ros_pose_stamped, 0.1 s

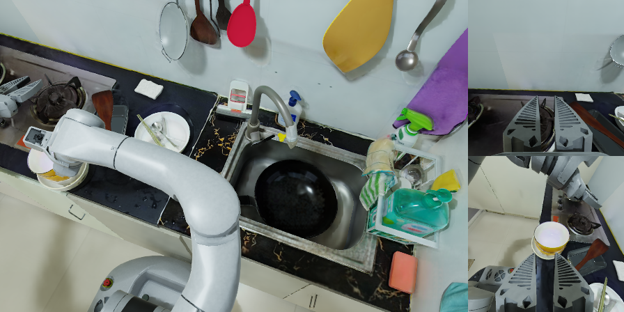R 399 279 363, 6 57 -82, 99 8 13, 46. L 609 540 373, 93 4 -38, 4 -100 0, 39. Camera 184 -309 1157, 44 16 -88, 34 -94 -1
right_pose: {position: {x: 0.3987, y: 0.2791, z: 0.3628}, orientation: {x: -0.632, y: -0.714, z: -0.246, w: 0.177}}
right_gripper: {position: 0.0460}
left_pose: {position: {x: 0.6092, y: 0.5398, z: 0.3732}, orientation: {x: -0.830, y: -0.017, z: -0.558, w: 0.011}}
left_gripper: {position: 0.0391}

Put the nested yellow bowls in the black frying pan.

right_pose: {position: {x: 0.3810, y: 0.3041, z: 0.3657}, orientation: {x: -0.601, y: -0.742, z: -0.241, w: 0.172}}
right_gripper: {position: 0.0470}
left_pose: {position: {x: 0.6092, y: 0.5397, z: 0.3730}, orientation: {x: -0.830, y: -0.017, z: -0.557, w: 0.011}}
left_gripper: {position: 0.0402}
